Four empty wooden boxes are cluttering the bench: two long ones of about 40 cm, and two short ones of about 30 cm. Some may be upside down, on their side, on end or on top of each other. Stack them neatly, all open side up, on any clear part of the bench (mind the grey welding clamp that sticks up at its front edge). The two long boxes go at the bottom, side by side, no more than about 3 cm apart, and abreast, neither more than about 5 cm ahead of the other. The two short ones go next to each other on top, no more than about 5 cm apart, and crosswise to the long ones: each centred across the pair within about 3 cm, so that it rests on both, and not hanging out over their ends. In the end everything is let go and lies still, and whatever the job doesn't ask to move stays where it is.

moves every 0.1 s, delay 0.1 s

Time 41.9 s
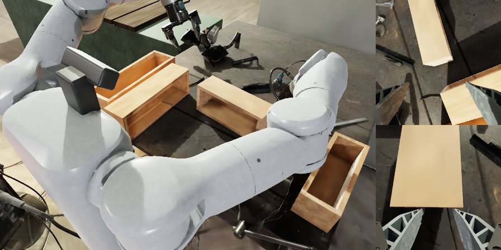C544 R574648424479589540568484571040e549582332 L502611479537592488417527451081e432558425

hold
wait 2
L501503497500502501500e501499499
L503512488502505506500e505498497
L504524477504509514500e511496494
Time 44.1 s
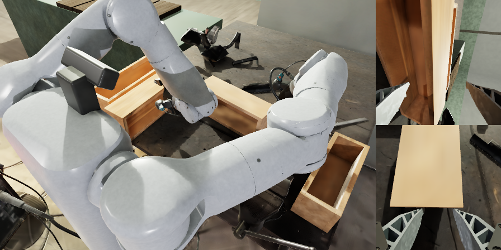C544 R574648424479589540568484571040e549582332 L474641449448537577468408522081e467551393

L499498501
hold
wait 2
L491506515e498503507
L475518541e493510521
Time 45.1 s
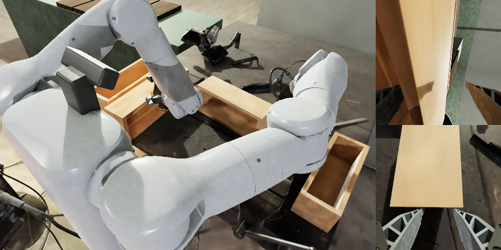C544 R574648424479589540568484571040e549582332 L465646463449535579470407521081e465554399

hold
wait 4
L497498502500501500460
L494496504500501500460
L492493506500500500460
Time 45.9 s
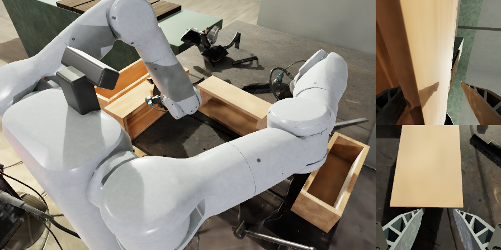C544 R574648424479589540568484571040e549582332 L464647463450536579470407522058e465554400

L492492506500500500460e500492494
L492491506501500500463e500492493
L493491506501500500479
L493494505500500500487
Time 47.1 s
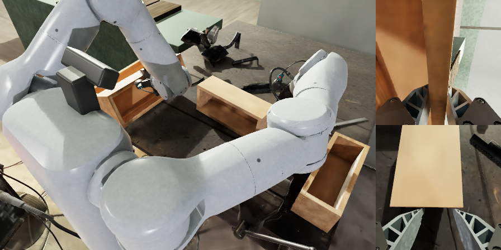C544 R574648424479589540568484571040e549582332 L457633467451541577466410527014e455540397

L503474503494501488490
L502478502493501489490
L502477502494500489490e467478493
L502476502494500489490e466481493
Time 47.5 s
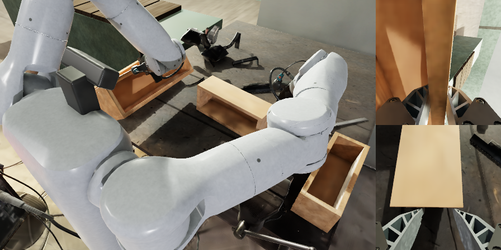C544 R574648424479589541568484571040e549582332 L458625468460557571453420537014e441528396

L501476503494500489490
L501477503494500488490
L501477503494500488490
L500484503497500493490
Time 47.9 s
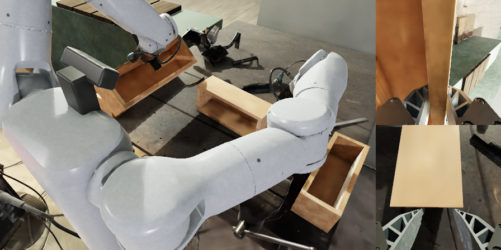C544 R574648424479589541568484571040e549582332 L458617467471572563441435547014e428523394

L500490503
L500496502
L501496502
L501496502
L500496502
L500496501
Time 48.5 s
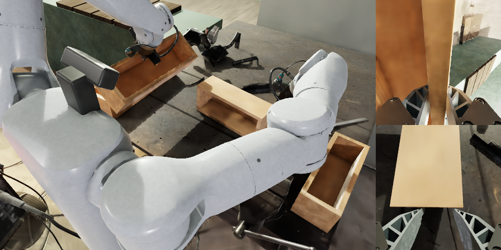C544 R574648424479589541568484571040e549582332 L459615468473573563439436547014e423522394

L500497501
hold
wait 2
L501505501498500498490e498502504
L504521504494501493490e491507516
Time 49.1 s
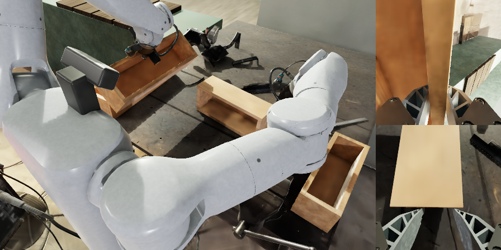C544 R574648424479589541568484571040e549582332 L459615468473573563439436547014e422522395

L506542506489501487490e482516531
L505560505484501482490e473525541
L504569502481500479490e466534545
L502571498481499478490e462540543
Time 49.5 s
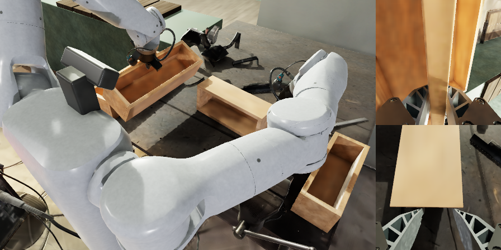C544 R574648424479589541568484571040e549582332 L462631471491585551430458558014e415529405

L500568494482499478490e462543537
L497560490484499481490e464541528
L495547490487498485490e471535520
L497530492492498490490e482523511
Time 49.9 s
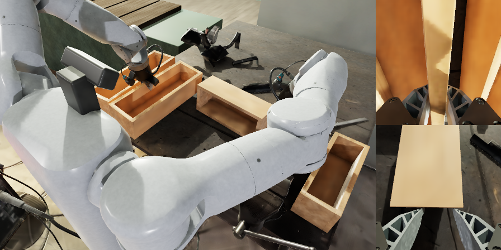C544 R574648424479589541568484571040e549582332 L462656469516594531423492564014e401543419

L499513496496499496490e493510505
L502504497
L503501497
L503501497
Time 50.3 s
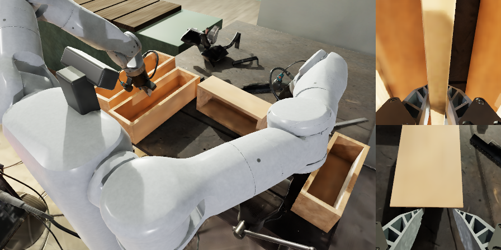C544 R574648424479589541568484571040e549582332 L461661468520594527422499563014e397548421

L503501497
L503501497
L502501498
L501500498
hold
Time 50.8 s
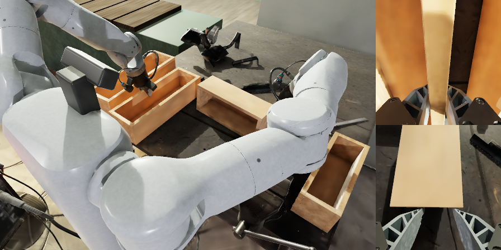C544 R574648424479589541568484571040e549582332 L462661468521594527422500563014e397548421

hold
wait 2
L502500502
L502501502
L502503503
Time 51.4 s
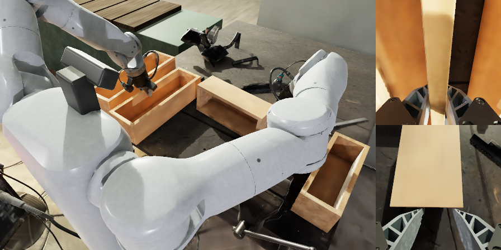C544 R574648424479589541568484571040e549582332 L462661468522594527422500563014e397548421

L501504502
L502503502
L502503502
L502502503
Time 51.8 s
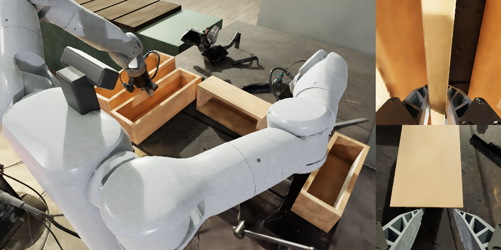C544 R574648424479589541568484571040e549582332 L463662469522594526422500563014e398549422

L501503503
L501503502
L500504500
L500504500
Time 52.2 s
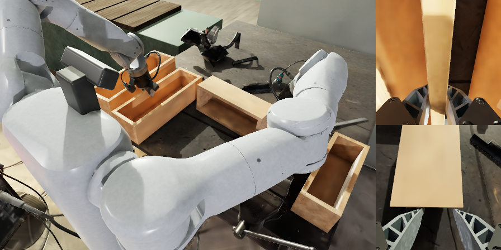C544 R574648424479589541568484571040e549582332 L464663470522594527422500563014e399549422

L500504500
L500504500
L500505500
L500505500
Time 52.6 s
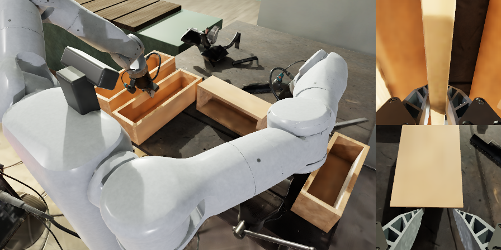C544 R574648424479589541568484571040e549582332 L464664470522594527422500563014e400550423

L499505500
L499506499
L498507499
L500500500500500500490
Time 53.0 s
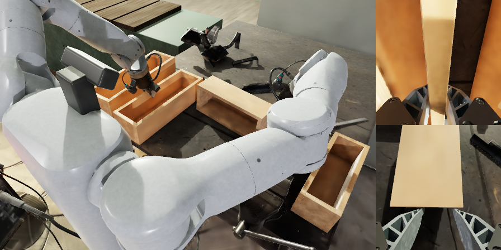C544 R574648424479589541568484571040e549582332 L465664470523594527422500563014e400550423

L500500500
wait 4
L499501500500500500537
L500500500500500500537
L495482495500500501529
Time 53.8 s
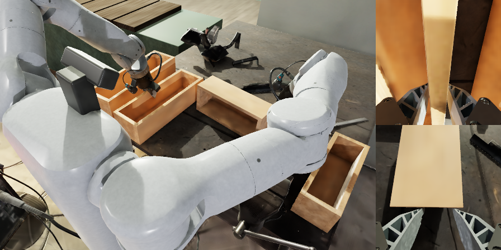C544 R574648424479589541568484571040e549582332 L465664470523593527422501563031e400549422

L491464490500500501509
L491453489
L490453489500500500500
L494471494
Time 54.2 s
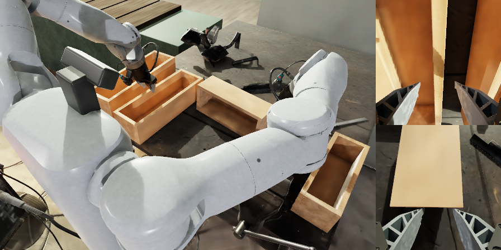C544 R574648424479589541568484571040e549582332 L462648466521594526422500563050e394544417

L498489500
L497502499
L498502499
hold
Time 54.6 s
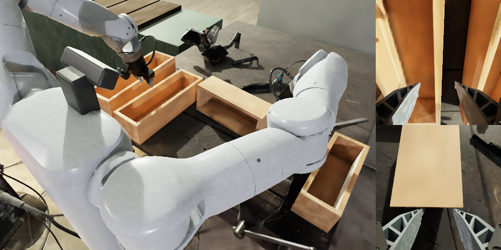C544 R574648424479589541568484571040e549582332 L461645466522594527422500563050e391541414

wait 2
R501499500501501500500e501499498
R505496501503503500500e505498491
R511492500507506501500e509496481
R515487498511510501500e514493470
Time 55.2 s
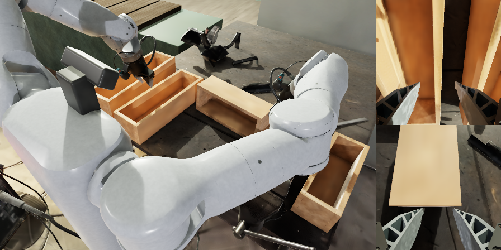C544 R575647424479587544570482569040e550581329 L461645466522594527422500563050e391541414

R520485492512513501500e516492460
R521483486512515502500e515492454
R521482481513517503500e513493449
R519483475513519504500e510494443
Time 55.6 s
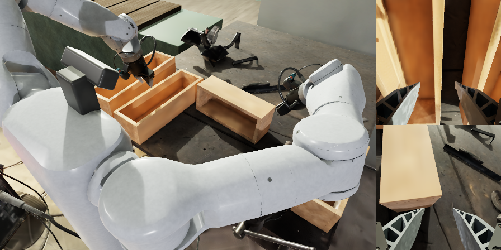C544 R582640423488577562582473550040e555579314 L461645466522594527422500563050e391541414

R516484468511520505500e506496441
R512487463510520505500e502498441
R507489462509519505500e498500443
R503493461507518505500e494502448
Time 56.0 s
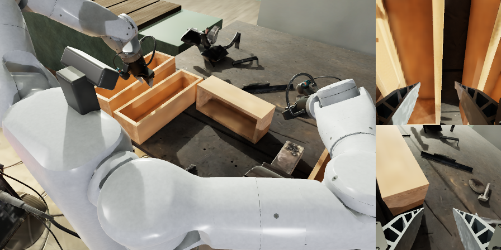C544 R587634412503566575594473521040e557577293 L461645466522594527422500563050e391541414

R500494465505515505500e492504455
R497496469504512505500e491504463
R496497476503510504500e492504472
R497499485501506502500e495503482
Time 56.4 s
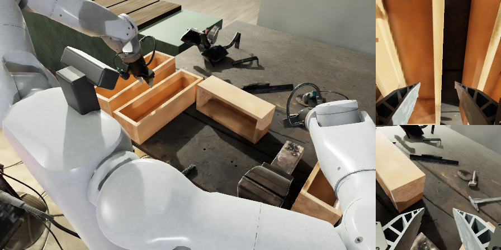C544 R586632398515561578598479498040e554578276 L461646466522594527422500563050e391541414

R498499493e498501492
R500499498
hold
hold
